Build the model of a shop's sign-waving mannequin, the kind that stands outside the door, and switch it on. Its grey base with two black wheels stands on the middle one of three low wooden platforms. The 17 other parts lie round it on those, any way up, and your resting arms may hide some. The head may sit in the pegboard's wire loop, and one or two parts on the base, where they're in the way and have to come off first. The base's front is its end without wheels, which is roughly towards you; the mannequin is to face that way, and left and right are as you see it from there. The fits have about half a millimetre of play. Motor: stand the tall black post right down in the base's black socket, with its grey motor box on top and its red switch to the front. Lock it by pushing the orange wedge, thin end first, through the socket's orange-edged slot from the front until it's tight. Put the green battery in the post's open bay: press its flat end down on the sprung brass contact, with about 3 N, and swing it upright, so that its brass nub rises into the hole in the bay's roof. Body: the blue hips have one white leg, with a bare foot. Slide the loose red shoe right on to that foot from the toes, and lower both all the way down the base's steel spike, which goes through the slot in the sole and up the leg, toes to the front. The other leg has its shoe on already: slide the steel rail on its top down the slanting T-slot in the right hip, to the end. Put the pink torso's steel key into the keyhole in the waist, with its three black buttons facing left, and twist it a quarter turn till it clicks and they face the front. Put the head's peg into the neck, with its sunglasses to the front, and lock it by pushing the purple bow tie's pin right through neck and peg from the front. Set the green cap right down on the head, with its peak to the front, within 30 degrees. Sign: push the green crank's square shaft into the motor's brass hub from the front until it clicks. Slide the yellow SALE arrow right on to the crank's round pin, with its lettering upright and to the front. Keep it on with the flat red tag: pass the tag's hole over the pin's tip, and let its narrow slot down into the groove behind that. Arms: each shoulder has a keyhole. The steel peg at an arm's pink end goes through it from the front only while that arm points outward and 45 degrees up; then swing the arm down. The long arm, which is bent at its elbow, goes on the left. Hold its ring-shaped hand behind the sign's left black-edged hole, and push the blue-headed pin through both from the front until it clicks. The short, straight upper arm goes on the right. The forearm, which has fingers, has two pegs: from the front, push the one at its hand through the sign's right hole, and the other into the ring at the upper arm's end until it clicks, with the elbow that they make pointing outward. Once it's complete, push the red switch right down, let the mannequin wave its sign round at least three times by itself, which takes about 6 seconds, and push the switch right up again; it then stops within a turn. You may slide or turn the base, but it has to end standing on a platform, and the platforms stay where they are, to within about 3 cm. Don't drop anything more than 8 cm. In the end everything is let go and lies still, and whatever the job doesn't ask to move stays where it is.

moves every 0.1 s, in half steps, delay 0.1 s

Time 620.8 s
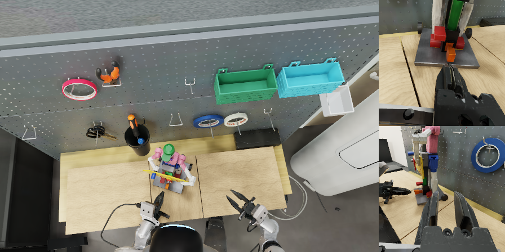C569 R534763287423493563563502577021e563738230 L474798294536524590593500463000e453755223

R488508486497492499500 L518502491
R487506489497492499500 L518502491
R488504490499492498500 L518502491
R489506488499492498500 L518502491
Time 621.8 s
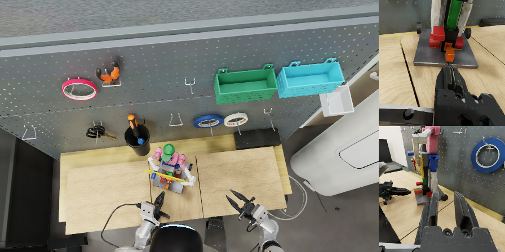C569 R534763287423493563563502577021e563738230 L474797294536524590593500463000e453755223

R489506488497490499500 L512502492
R490506489499492498500 L512502494
R490506489499492498500 L512502494
R490504489499494498500 L512502494
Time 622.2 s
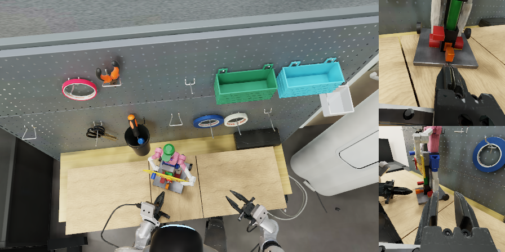C569 R534764287422494563563502578021e563738230 L474798294536524590593500463000e453755223

R490504489499492498500 L512502494
R487504489499492498500 L512502494
R489506488499492498500 L512502494
R489504488499492498500 L514502493
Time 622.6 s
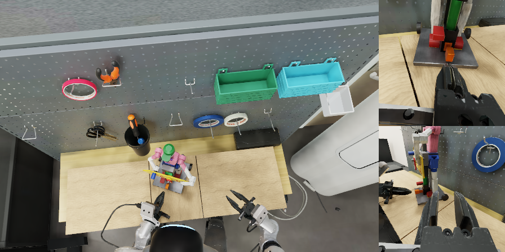C569 R534763287423493563563502578021e563738230 L474798294536524590593500463000e453755223

R489506488499492498500 L516500505
R489506488497492499500 L515500517
R489506488497492499500 L515502519
R489506488497490499500 L515502515
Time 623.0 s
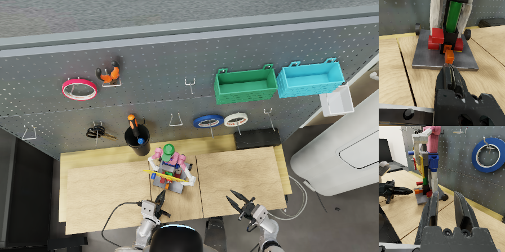C569 R534763287423493563563502578021e563738230 L475797297537523590593500462000e453755224

R488506486497490499500 L512504505
R489506488499492498500 L512500505
R490504489499494498500 L508498498
R490504489499492498500 L507496492
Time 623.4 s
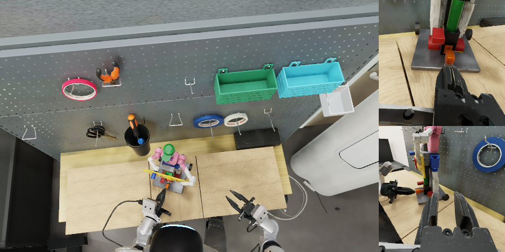C569 R534763287422493563563502578021e563738230 L475798297536525590593500463000e453755224

R489504488499492498500 L506496486
R489506488499492498500 L504496482
R489506488499492498500 L503498480
R489506488497492499500 L504498482
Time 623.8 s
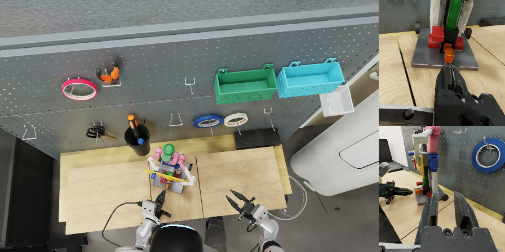C569 R534763287423493563563501578021e563738230 L475798295536524590593499463000e453755223

R489506488497492499500 L505498488
R487506489497492499500 L507500492
R488506486499490498500 L506500495
R488506486499490498500 L506500495
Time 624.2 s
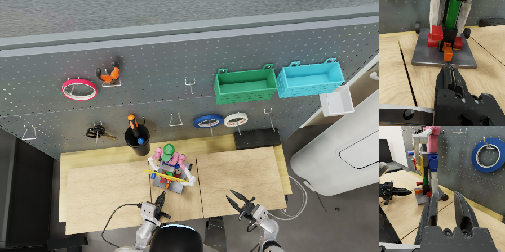C569 R534763287423493563563502578021e563738230 L475798294536524590593499463000e453755223

R489506488499492498500 L506500495
R487506489497492499500 L506500495
R487504489497492499500 L506502495
R487504489497492499500 L505502493
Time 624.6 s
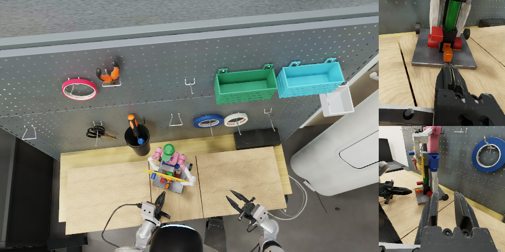C569 R534763287423493563563502578021e563738230 L475797294536523590593499463000e453755222

R489506488499492498500 L507502492
R488508486499490498500 L508502494
R488508486499490498500 L506502495
R489506488499492498500 L506502495
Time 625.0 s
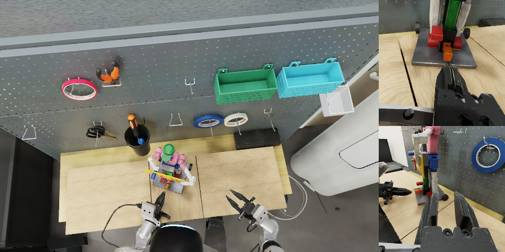C569 R534763287422493562563502578021e563738230 L475798294536524590593499463000e453755222

R490504489499492498500 L506500495
R490504489497492499500 L506502495
R489504488497492499500 L489474497487490505520
R487504489497492499500 L472448499472480512520
R489506488499492498500 L477432521464482514524
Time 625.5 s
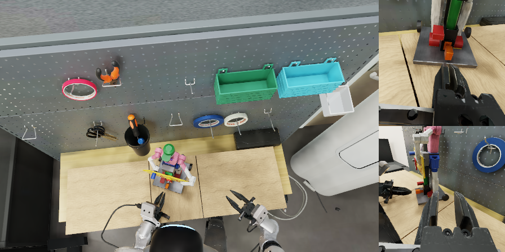C569 R534763287422493563563502578021e563738230 L472796292530532590595499469017e453754219

R489508488499492498500 L493434544463492512511
R489508488499492498500 L502464530475498508506
R489506488499492498500 L502486508487500505500
R489504488499492498500 L505498497
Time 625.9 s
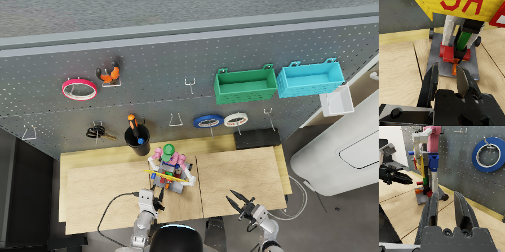C569 R534763287423493563563502578021e563738230 L470788298524547585596500473027e453752215

R489504488497492499500 L505498497
R489504488497492499500 L505498497
R489506488497492499500 L505496497
R488508486497492499500 L505498497
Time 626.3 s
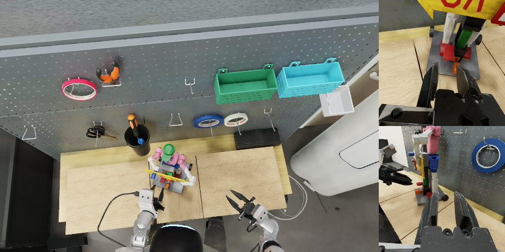C569 R534763287423493563563502578021e563738230 L470788298524547585596500473027e454752215

R488508486497492499500 L505498497
R488508486499492498500 L505498497
R489508488499492498500 L505496497
R489506488499492498500 L505496497
R489506488497492499500 L504496498
R487504489497492499500 L504498498
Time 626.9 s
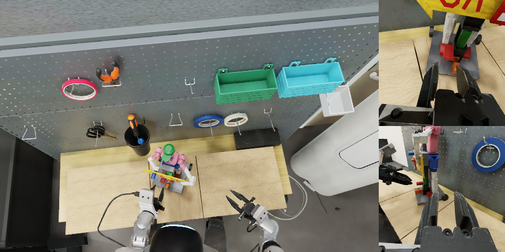C569 R534763287423493563563502578021e563738230 L470788298524547585596500473027e454752214

R489504488497490499500 L504498498
R488506486498490496500 L504498498
R488508486498492496500 L504498498
R489506488499492498500 L504498498
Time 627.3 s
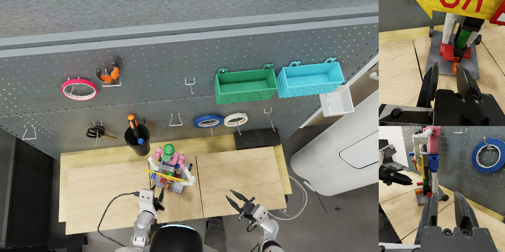C569 R534763287423493563563502578021e563738230 L470788298524547585596500472027e454752214

R488506486499490498500 L504498498
R488506486497490499500 L504498498
R489506488497492499500
R490506489497492499500
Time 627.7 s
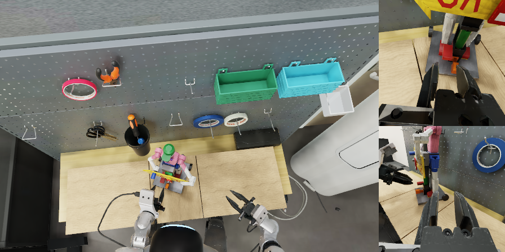C569 R534763287422493562562501578021e563738230 L471788297525547585596500472027e454752214

R490506489499492498500
R490506489499492498500
R490504489499494498500
R488504490499492498500
R487504489499492498500
